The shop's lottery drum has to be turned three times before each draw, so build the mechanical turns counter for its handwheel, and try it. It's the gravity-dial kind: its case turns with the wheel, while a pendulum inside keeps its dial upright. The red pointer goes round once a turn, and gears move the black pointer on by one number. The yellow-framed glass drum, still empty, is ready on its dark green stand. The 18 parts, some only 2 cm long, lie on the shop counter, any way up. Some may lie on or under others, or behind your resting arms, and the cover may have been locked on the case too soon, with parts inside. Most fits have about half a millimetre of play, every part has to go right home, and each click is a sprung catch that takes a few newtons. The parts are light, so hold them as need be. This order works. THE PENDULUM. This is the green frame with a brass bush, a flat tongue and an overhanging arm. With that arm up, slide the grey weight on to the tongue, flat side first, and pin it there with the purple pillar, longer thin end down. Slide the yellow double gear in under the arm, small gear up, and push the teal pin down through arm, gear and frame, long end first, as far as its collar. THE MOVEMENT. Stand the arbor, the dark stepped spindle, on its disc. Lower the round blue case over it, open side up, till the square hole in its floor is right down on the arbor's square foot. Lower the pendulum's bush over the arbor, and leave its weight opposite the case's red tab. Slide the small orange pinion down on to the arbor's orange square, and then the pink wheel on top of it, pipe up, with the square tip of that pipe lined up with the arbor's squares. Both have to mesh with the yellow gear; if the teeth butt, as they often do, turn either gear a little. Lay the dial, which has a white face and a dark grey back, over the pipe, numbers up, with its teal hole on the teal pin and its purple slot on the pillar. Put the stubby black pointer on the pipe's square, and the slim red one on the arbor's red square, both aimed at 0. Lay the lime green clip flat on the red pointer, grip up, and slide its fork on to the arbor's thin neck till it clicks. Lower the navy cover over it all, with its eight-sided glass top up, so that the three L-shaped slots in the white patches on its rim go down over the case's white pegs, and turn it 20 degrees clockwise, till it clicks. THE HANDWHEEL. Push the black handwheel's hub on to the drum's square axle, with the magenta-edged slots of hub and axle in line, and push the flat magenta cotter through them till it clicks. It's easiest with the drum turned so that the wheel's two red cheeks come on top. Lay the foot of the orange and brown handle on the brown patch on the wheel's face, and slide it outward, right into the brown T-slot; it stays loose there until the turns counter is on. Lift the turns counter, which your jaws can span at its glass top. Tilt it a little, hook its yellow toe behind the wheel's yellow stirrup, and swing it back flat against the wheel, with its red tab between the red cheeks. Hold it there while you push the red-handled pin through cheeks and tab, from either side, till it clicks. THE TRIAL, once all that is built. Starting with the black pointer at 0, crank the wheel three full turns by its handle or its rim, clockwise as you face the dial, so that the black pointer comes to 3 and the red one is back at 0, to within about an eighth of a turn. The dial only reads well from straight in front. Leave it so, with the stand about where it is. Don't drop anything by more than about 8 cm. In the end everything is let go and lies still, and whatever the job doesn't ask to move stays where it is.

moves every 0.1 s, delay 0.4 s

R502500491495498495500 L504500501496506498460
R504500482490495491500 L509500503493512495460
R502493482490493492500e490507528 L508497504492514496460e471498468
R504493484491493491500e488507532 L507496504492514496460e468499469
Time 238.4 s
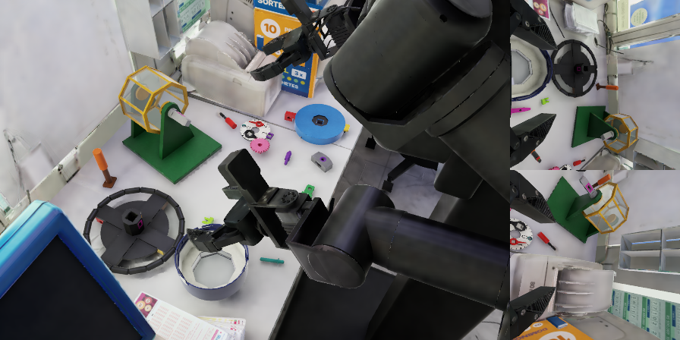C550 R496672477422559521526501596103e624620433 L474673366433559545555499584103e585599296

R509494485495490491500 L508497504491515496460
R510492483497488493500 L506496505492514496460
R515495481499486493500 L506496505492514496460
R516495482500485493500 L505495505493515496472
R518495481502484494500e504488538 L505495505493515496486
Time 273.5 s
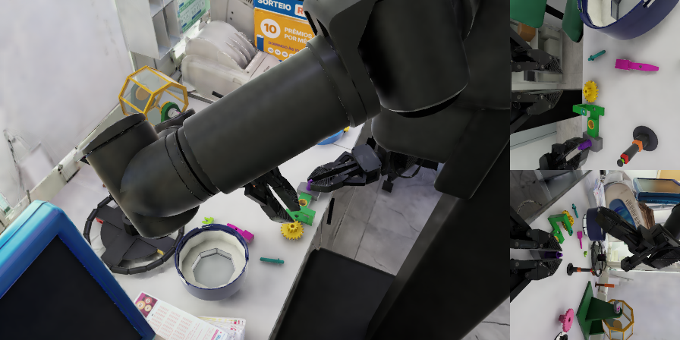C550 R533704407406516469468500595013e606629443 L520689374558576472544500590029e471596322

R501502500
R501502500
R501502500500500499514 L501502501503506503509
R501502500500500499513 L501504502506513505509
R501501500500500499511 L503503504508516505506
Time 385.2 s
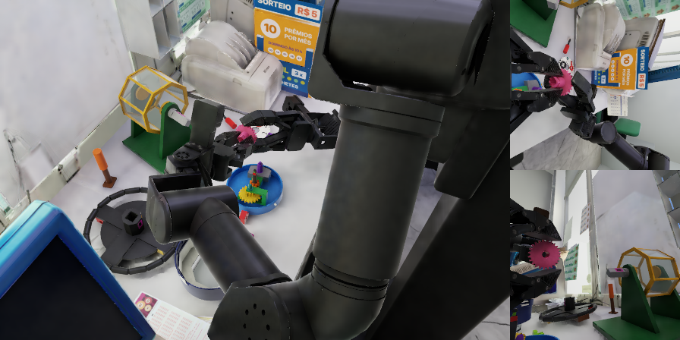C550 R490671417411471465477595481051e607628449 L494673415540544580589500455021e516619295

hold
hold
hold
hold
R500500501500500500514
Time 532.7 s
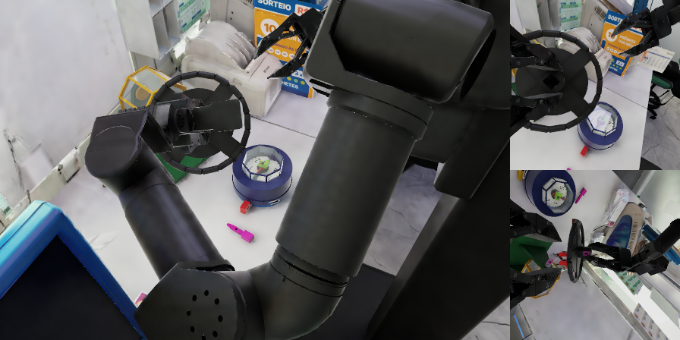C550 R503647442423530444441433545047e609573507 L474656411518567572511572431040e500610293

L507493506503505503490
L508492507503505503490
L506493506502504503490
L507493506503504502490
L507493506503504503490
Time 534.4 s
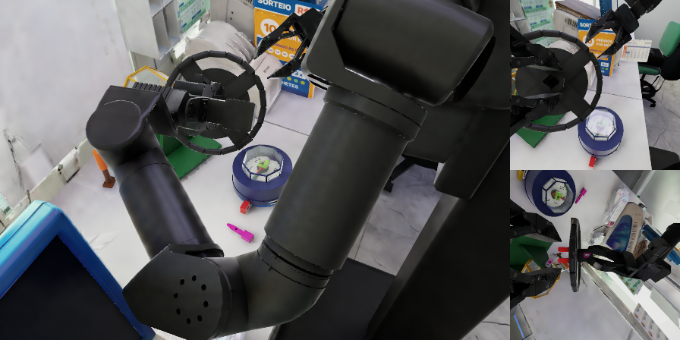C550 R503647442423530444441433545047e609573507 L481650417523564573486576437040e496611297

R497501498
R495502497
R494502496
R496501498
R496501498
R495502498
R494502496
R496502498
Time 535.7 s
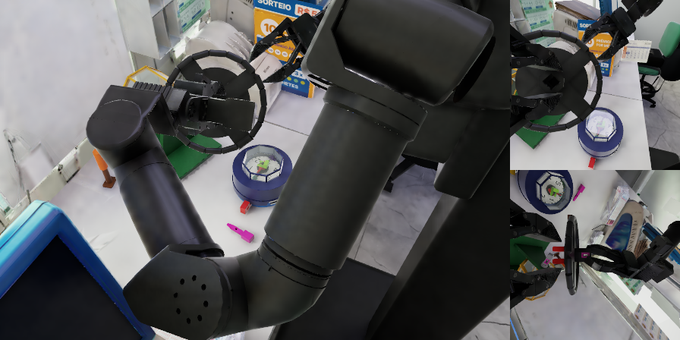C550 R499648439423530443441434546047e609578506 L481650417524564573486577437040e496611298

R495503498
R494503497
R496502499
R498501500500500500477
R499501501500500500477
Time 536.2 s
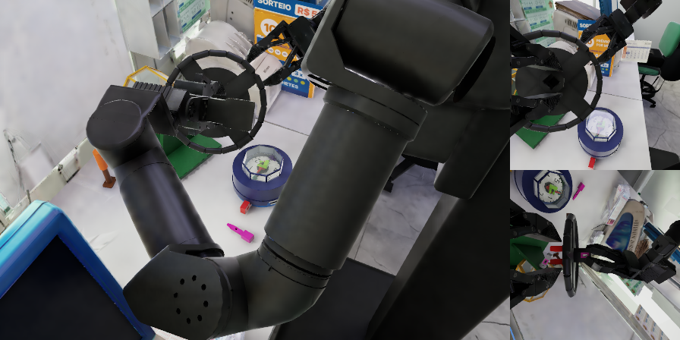C550 R497649438423530443441434545047e608581505 L481650417524564573486577437040e496611298

R500501501500500500483
R500501501500500500490
R500501501500500500490
R500501501500500500490
hold
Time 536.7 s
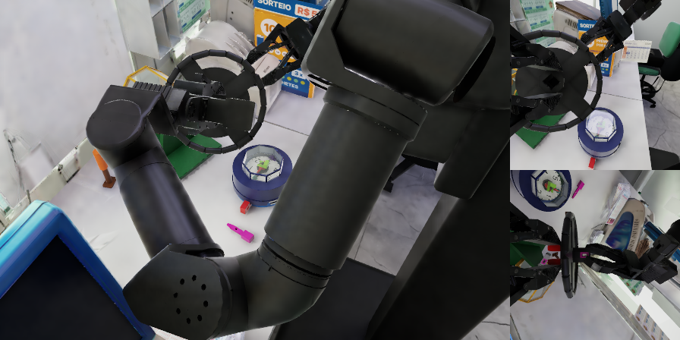C550 R495649437423530443441434546035e608583505 L481650417524564573486577437040e496611298

hold
hold
hold
L500501499500501500514
L500501499500501500512
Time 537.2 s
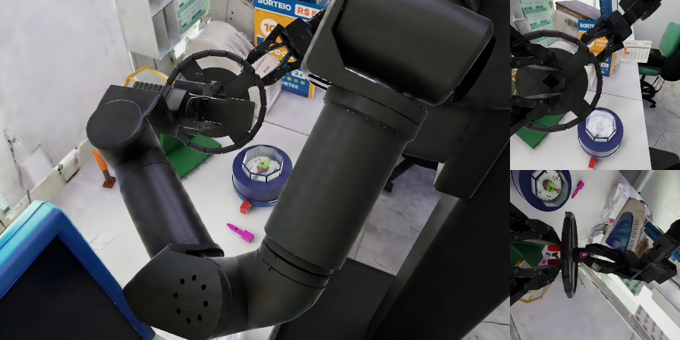C550 R495649437423530443441434546035e608583505 L481650417524564573486577437040e496611298

L499501500500500500509
R500496497 L499502499
R500496497 L499502499
R500497497 L499502499
R500498499 L500502499
hold
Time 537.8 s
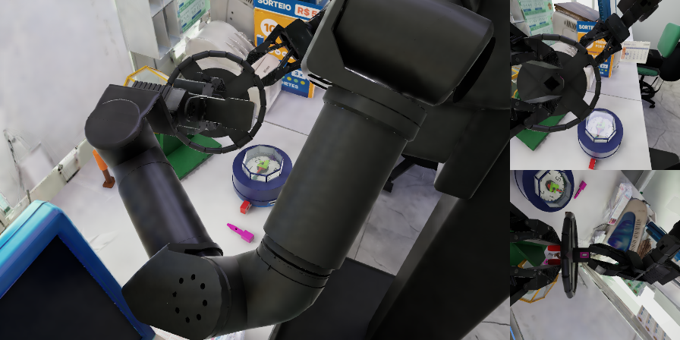C550 R495650438423531444441434546035e608583505 L481649417524563573485577438050e496611298

hold
L497491489
L493482479
L495483470
L503487467
L506494476
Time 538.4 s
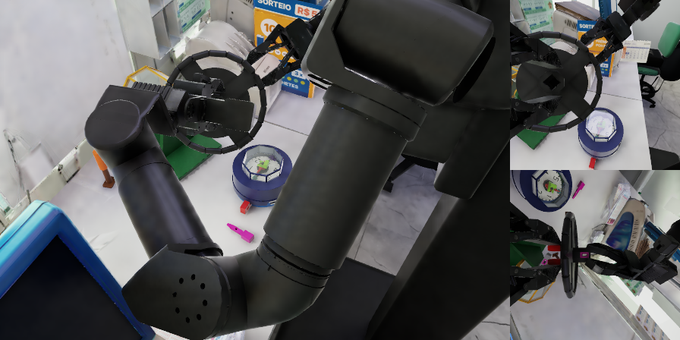C550 R495650437423530443441434546035e608583505 L481649416525564573486577438050e496610297

R499495499495503495490 L504500481497496499500
R498491498490505489490 L503500482497492497500
R500491497489505487490 L496502486496488496500
R500490497489506487490 L488504493494485495500
R500490496489506487490 L485502498494485494500
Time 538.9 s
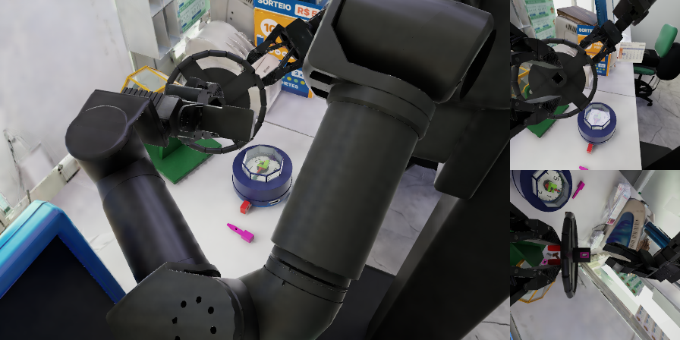C550 R495649437423530444440435547035e608583505 L481642404523564573486577437050e498601286

R500491496489506487490 L483500501495485494500
R499491497490506487490 L483500502496484493500
R499491497490506488490 L485499503498484492500
R499492496490506488490 L486499503499484492500
R499494496490507488490 L486499503499484492500
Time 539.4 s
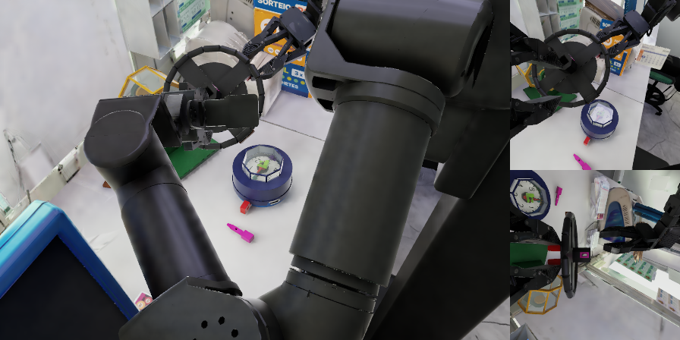C550 R494644436424537446435463566035e608577507 L475643400511569572509571430050e503597279

R498494497490507489490 L488499504499485491500
R498495497489507488490 L488499504500485490500
R498496498490508488490 L488498505501485490500
R498496498490508489490 L488498505501485490500
R498498497490508489490 L489498505501486489500
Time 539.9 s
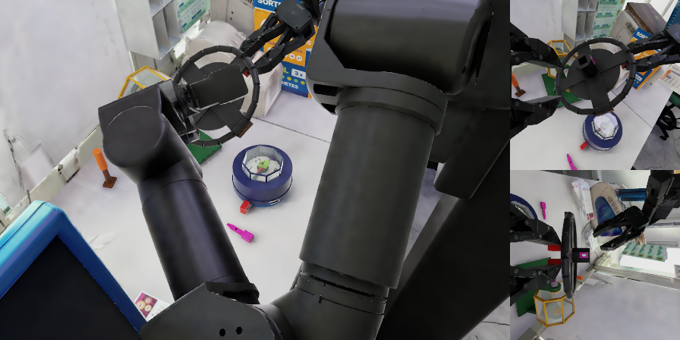C550 R494641435427543448438490578035e607573508 L467644401500571570537565434050e506600280

R497499497490508488490 L490498505502486489500
R497499496490508489490 L490497505502486489500
R496499497490509490490 L491497505502486489500
R498501496490509489490 L491497506502487489500
R498502496490509489490 L493498506502487488500
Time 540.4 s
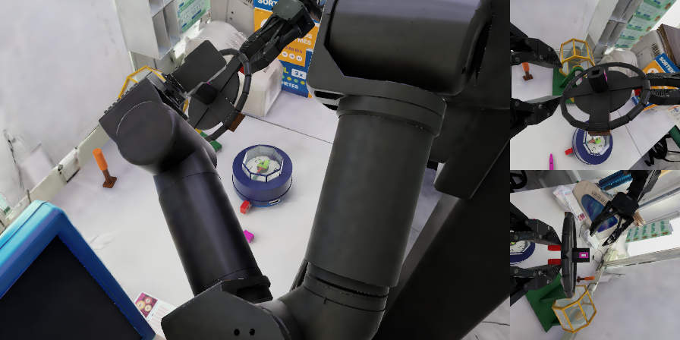C550 R493640434430551450455523586035e606573508 L460645402495572569569553450050e509608285

R497503496490510489490 L492497506503487488500
R497505497490510489490 L493496507503487488500
R497506497490510489490 L492497505502487488500
R497507497490510489490e499519494 L493496506503488487500
R497508496490510490490e500520492 L493497506503488487500
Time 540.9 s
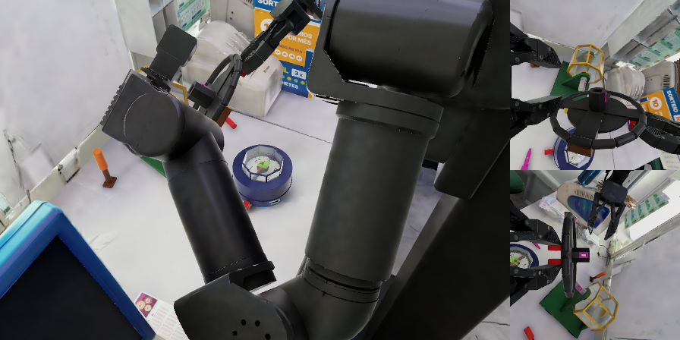C550 R492640433433557453479547586035e604577508 L455645403492572569589536472050e510615292

R498510496490511490490 L491497505502487488500
R499512496490511489490 L492497506502487488500
R499513496490511489490 L493497506503488487500
R499514495490512489490 L496497505502493492500
R499514495490512489490 L496496503
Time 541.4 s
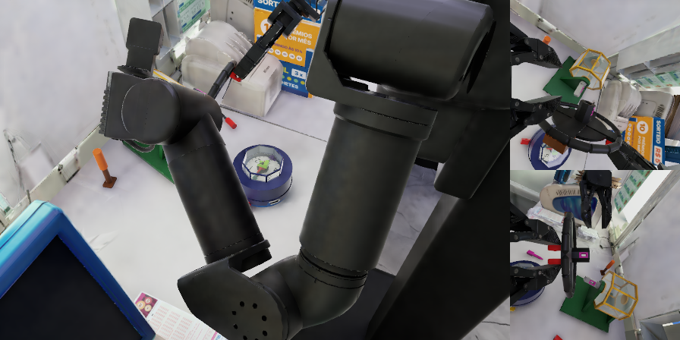C550 R491644432436562455507563578035e603585505 L451645405493572569599514496050e509620301

R499516494491510490490 L498498501
R498517495492509491490
R496518495494506494490
R495517496497502497490
R496515497498501499490
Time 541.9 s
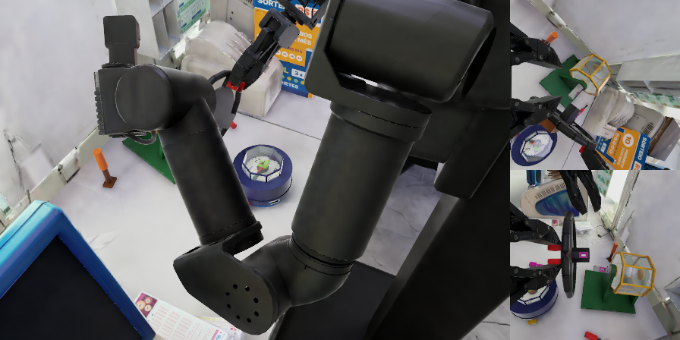C550 R489650431440568459537570562035e602594501 L449645406494571570600500509050e507623308

R496511498
R498510497
R498509497
R498507497
R497506497
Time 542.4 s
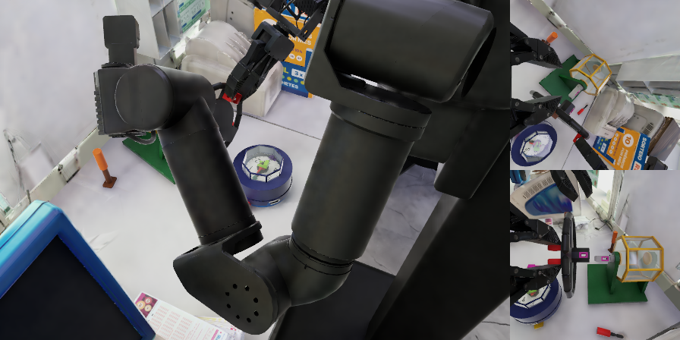C550 R487658431441570459547570554035e600600498 L449645407494571570600500509050e507623309

R497507496
R498506496
R499503497
R500501497
R500500497
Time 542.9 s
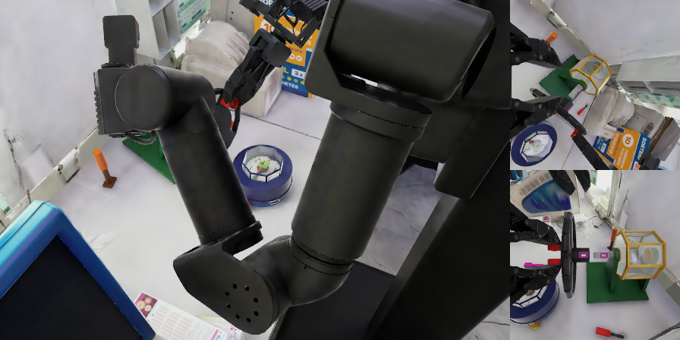C550 R486662431441570459547570553035e600602496 L449645407494571570600500509050e507623309

R500500496
R500500496
R501500497
hold
hold
hold
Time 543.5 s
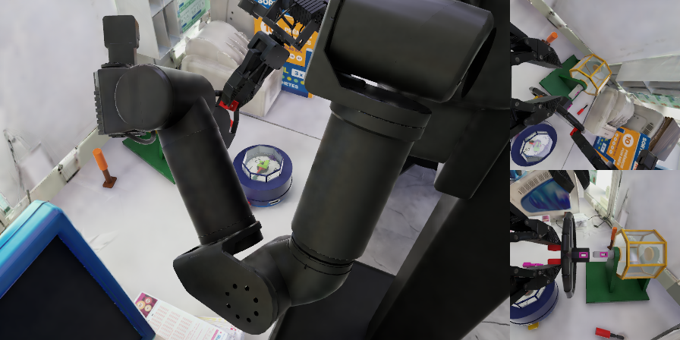C550 R485663431441570459547570553035e599603496 L449645407494571570600500509050e507623309

hold
R498501502501501500490
R496501504502502501490
R496500504501502501490
hold
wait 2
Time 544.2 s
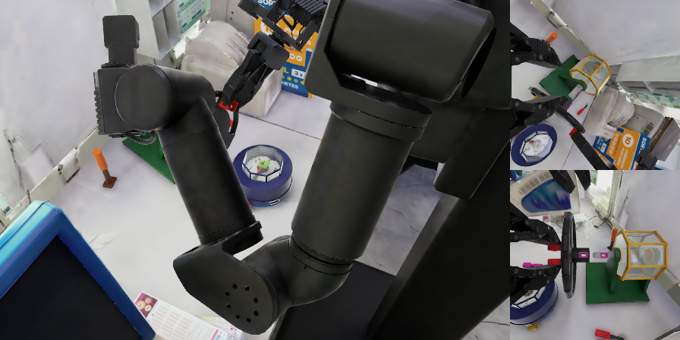C550 R485663431441570460546570554035e599603496 L449645407494571570600500509050e507623309

hold
R499499500
R498499500
R497499501
R497500503
R496500504
R495499504
R495499503
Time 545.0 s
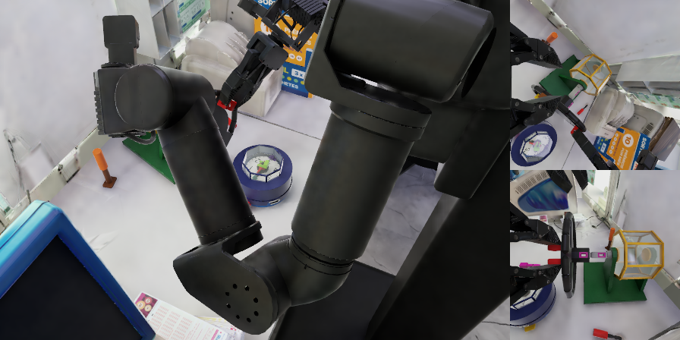C550 R484663431440570461547571553035e599604496 L449645407494571570600500509050e507623309

R497499502
hold
hold
hold
hold
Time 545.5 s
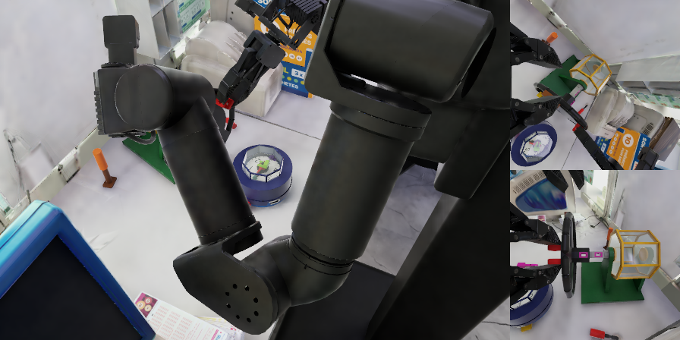C550 R483663433440570461547570553035e598604496 L449645407494571570600500509050e507623309

R499499500501500501490
R497500502
R495500504
R496499503
R496499503
R495499505
R495499505
R494499505
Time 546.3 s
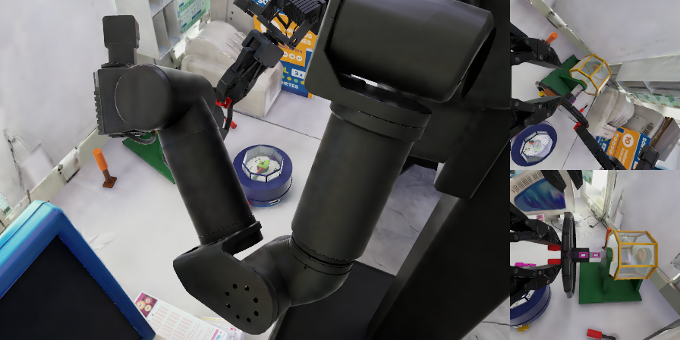C550 R481663434440570461546570554035e597604496 L449645407494571570600500509050e507623309

R493500506
R494500505
R495499504
R495499504
R495499504
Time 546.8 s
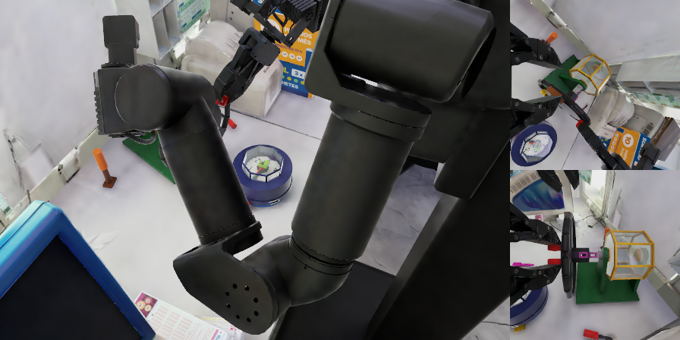C550 R479663436440570461546570554035e596604496 L449645407494571570600500509050e507623309

R495499505
R494499505
R494500505
R494499505
R494499505
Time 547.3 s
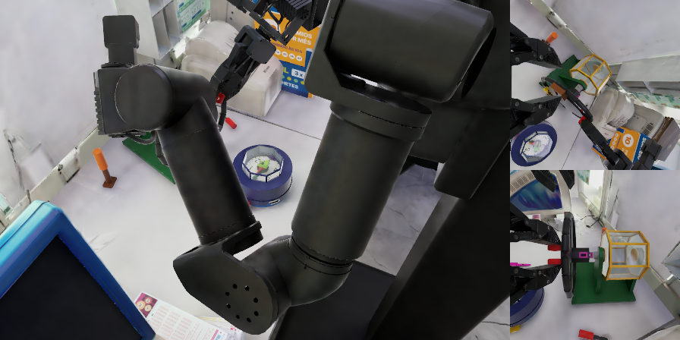C550 R477663437440570461546570554035e594604496 L449645407494571570600500509050e507623309

R495499504
R497499503
R499499501
R499499501
hold
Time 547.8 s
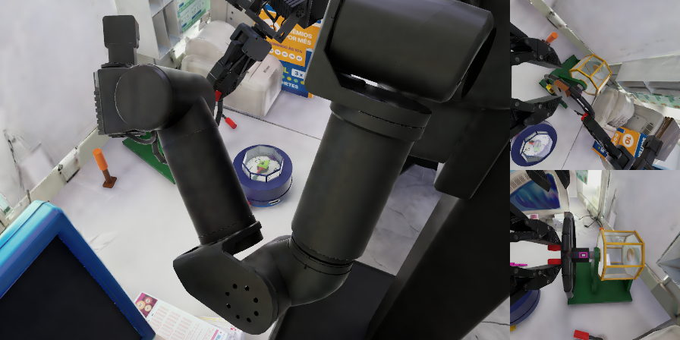C550 R475663439440570461546570554035e593604496 L449645407494571570600500509050e507623308

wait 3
L503495500503505507476
L505490501505509513476
L507492498505509513482
L508491498505509513493
R499500501500501500514 L508492497505509513500
R499500501500501500506 L508493497504510513500
